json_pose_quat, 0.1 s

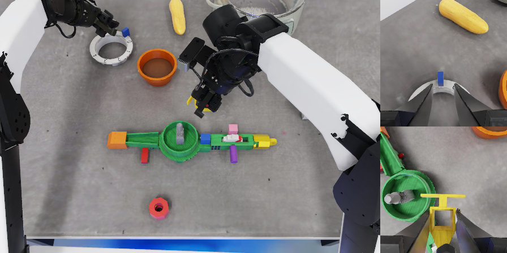R 372 -27 129, 11 34 -93, 88 -47 -7, 25. L 611 210 110, 54 -44 -72, -64 -77 -1, 23. Camera 4 -1 706, 46 0 -89, 3 -100 2
{"right": {"position": [0.372, -0.027, 0.129], "rotation": [0.121, -0.846, -0.502, -0.134], "gripper": 0.025}, "left": {"position": [0.611, 0.210, 0.110], "rotation": [0.125, 0.871, -0.316, 0.356], "gripper": 0.023}}

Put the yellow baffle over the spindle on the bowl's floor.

{"right": {"position": [0.367, -0.020, 0.134], "rotation": [0.121, -0.822, -0.538, -0.141], "gripper": 0.000}, "left": {"position": [0.618, 0.214, 0.079], "rotation": [0.130, 0.869, -0.318, 0.356]}}
